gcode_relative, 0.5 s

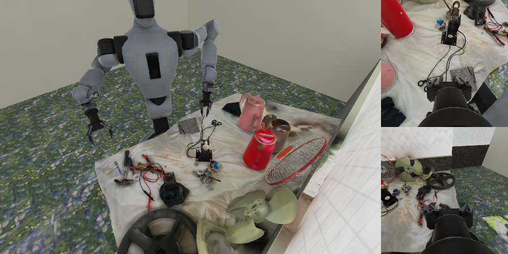R 290 -340 246, 78 20 -59, 24 -97 -1, 90. L 114 304 131, 27 -15 -95, -17 -98 11, 32. Camera 1007 -63 959, -69 20 -70, 28 96 0

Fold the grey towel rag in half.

T2 G91 G1 X-36.1 Y-11.0 Z-39.5 A0.4 B9.4 C1.1 S31.1
